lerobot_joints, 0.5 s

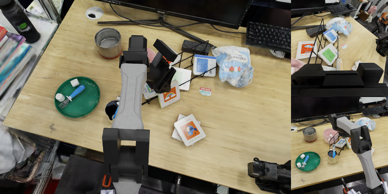R joints 13 132 121 -60 46 44, 497 8 99, 37 -65 -66, -69 -67 27, 37. Camera 151 -7 753, 40 11 -91, 26 -97 0
{"j1.pos": 12.6, "j2.pos": 132.1, "j3.pos": 120.7, "j4.pos": -60.2, "j5.pos": 45.8, "j6.pos": 43.7, "grip.pos": 51}

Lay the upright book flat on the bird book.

{"j1.pos": 10.7, "j2.pos": 133.5, "j3.pos": 118.3, "j4.pos": -54.8, "j5.pos": 44.2, "j6.pos": 40.9, "grip.pos": 49}
